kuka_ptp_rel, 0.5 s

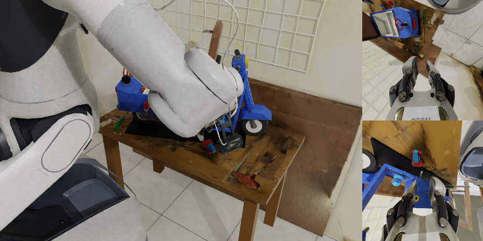R joints -67 -36 30 -91 113 30 -28, 375 -187 93, 23 41 -88, -96 23 -15, 29. L joints 1 6 29 -125 130 -35 32, 271 298 312, 15 -41 -90, -55 72 -42, 20. Camera -219 -780 684, 54 64 -55, 76 -65 0

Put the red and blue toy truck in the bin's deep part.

R: PTP_REL {A1 3.32, A2 -5.39, A3 -0.16, A4 8.77, A5 3.69, A6 5.00, A7 -2.54}
R: GRIP(29.8)
L: GRIP(20.2)
